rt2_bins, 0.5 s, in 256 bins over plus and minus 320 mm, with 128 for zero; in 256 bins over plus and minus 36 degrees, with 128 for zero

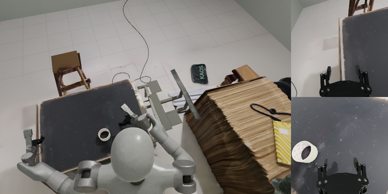R 428 121 94, 36 64 -68, 81 -58 -12, 71. L 288 733 86, 72 38 -58, 32 -93 -20, 70. Camera -98 -23 1304, 52 -2 -86, -1 -100 2

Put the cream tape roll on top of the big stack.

0 105 157 126 112 114 158 0 128 128 128 128 128 128 0
